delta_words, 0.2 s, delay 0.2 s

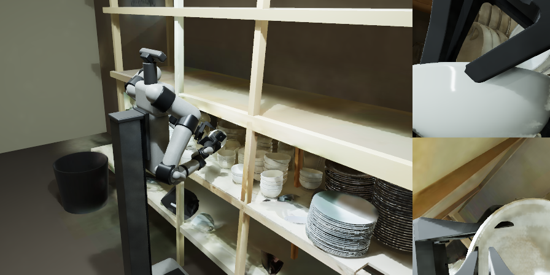R 37 645 1818, 21 -34 92, 76 65 7, 7. L 38 675 1845, 89 34 -30, -43 85 -31, 84. Camera 906, 0 34 94, 100 0 0

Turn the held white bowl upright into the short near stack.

R left 2 up 4 away 1 tipaway 1 ccw 1 close 7 L right 2 up 2 near 1 tipaway 0 close 41
